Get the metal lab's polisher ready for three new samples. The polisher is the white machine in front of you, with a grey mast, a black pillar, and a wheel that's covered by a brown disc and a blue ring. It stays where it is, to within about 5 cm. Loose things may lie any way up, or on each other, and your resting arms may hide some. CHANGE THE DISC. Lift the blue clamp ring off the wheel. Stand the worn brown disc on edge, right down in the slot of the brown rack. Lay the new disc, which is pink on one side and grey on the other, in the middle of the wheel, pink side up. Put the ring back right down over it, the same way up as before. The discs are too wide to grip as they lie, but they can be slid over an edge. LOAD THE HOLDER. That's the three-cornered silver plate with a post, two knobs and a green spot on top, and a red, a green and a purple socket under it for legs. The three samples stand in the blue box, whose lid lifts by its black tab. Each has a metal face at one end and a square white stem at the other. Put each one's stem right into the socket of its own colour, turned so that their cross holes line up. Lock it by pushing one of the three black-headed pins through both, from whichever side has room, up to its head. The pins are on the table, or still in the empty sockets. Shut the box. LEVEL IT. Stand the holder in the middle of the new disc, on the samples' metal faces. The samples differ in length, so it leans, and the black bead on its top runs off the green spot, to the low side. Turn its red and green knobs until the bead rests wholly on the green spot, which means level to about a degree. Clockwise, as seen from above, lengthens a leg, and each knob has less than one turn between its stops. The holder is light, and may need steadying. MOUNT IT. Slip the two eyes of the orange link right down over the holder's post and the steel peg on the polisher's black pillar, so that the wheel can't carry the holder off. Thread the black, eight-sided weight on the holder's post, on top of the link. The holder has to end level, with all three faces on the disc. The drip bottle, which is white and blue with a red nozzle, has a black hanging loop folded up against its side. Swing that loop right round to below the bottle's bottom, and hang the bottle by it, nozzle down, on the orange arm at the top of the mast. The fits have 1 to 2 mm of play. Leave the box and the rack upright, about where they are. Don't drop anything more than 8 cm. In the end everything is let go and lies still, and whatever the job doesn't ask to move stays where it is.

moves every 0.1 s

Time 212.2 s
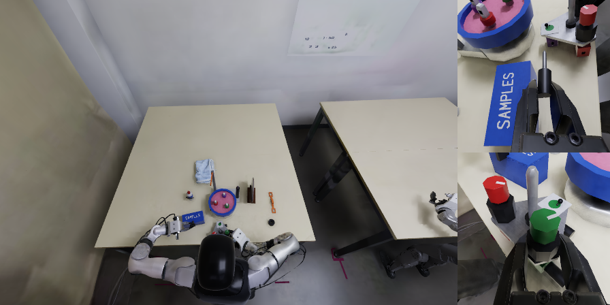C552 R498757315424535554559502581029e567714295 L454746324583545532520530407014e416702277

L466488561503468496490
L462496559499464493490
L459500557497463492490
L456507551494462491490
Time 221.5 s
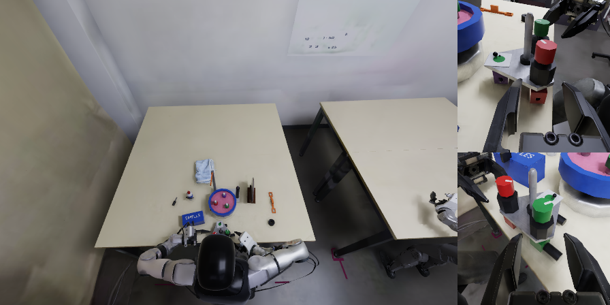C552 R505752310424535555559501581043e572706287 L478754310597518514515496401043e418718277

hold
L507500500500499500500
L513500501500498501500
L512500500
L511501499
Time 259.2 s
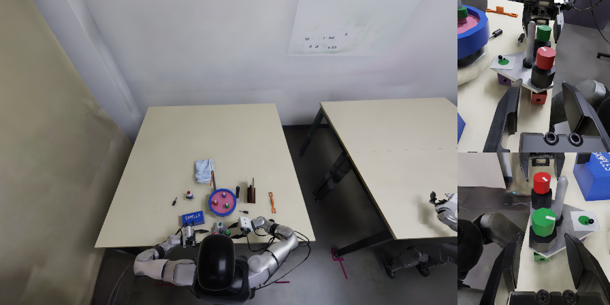C552 R501753314407533481481503598044e565709298 L477751310596520518519496402043e417714275

R493506499501501500500
R495506499
R495506499
R494506498
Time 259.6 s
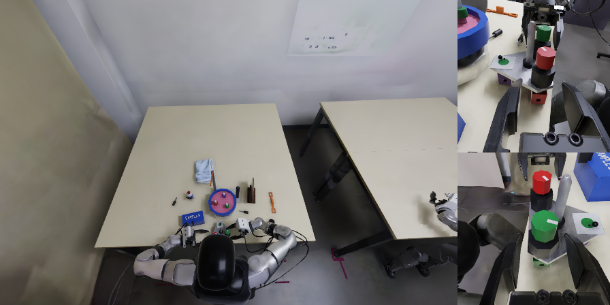C552 R499755313407532482482502598044e564711299 L477751310596520518519496402043e417714275

R494506499
R496505499501500499500
R498504500
R500503500
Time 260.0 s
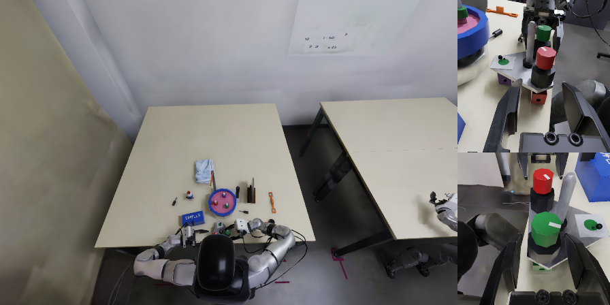C552 R497756313407533482481501598044e563712300 L477751310596520518519496402043e417714275

hold
hold
hold
R501501500500501500460
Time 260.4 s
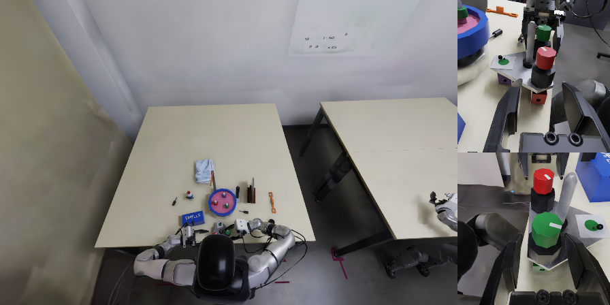C552 R497757313407533482481501598037e563712300 L477751310596520518519496402043e417714275

R501501500500501500460
R501500500500500500470
R501500500500500500472
R501500500499500500472
R501500500500500500472
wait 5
R500499501
R503489501501501500490
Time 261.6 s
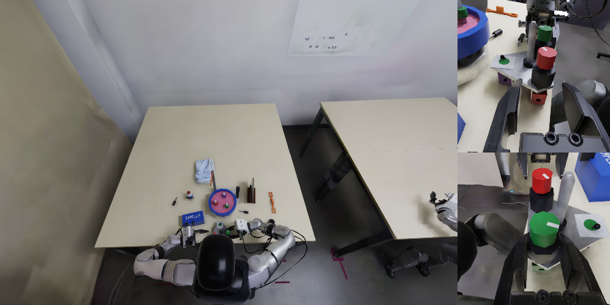C552 R497757313407534483482501598029e564711299 L477751310596520518519496402043e417714275

R506479500503501500490
R518461496510499501490
R525448491517497502490
R530441490519494500490
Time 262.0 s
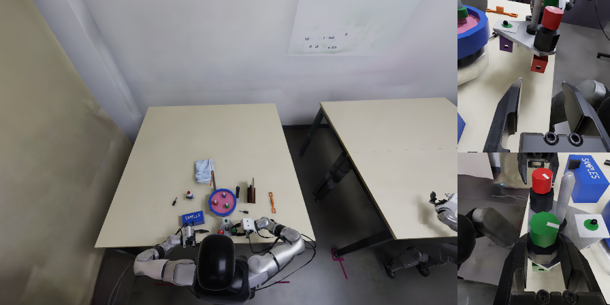C552 R507745314408539490484489598029e569701292 L477751310596520518519496402043e417714275

R526438487518490499490
R517440494512491499490
R511443503506495499490
R498450518497501502490
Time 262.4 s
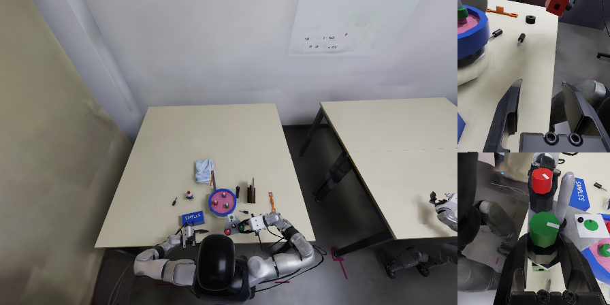C552 R514725313411544487475476594029e572691282 L477751310596520518519496402043e417714275

R491455530491506504490
R481467546486514507490
R477475557484520509490
R472486564484525509490
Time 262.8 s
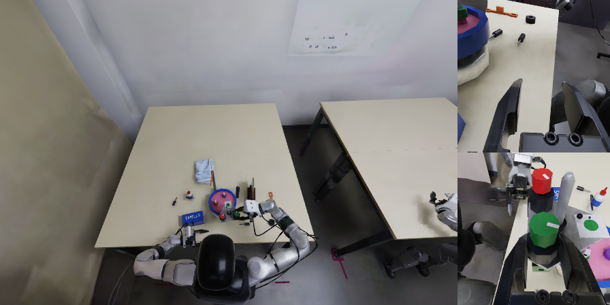C552 R507718327408538493489492599029e568690291 L477751310596520518519496402043e417714275

R472491567485528508490e480509536
R473500565487528505490e479511533
R475504563489528503490
R484505543495519502490
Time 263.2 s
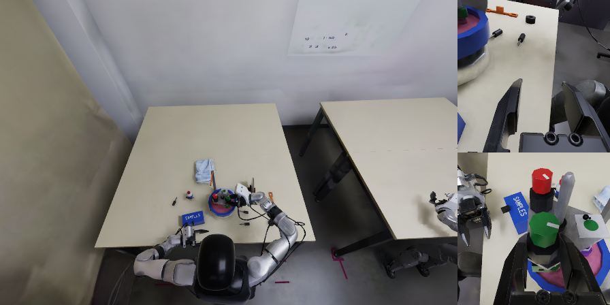C552 R497723347409539515520509598029e561693302 L477751310596520518519496402043e417714275

R494507523499511503490
R499500509502504503490
R497493505503501503490
R496489504504500503490
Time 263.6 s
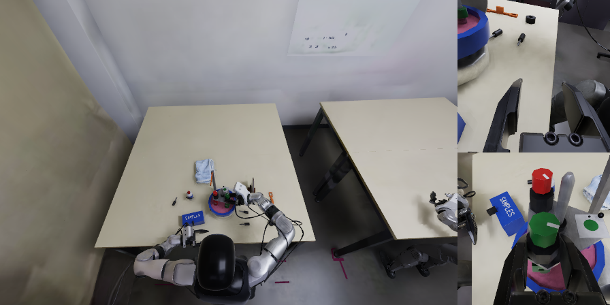C552 R497726350410539520526512596029e560695304 L477751310596520518519496402043e417714275

R497489504504500503490
R497488504504500502490
R497489503503500502490
R497489503503500502490
R497489503503500502490
R497489503503500502490
R497489503503499502490
R497489503503499502490
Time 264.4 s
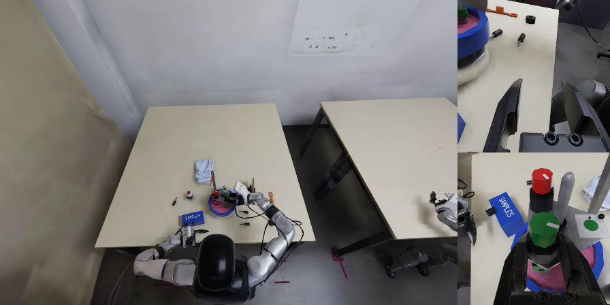C552 R497726351410538520526511596029e560695304 L477751310596520518519496402043e417714275

R497489503503500502490
R497489503503500502490
R497489502503500502490
R497489502503499502490
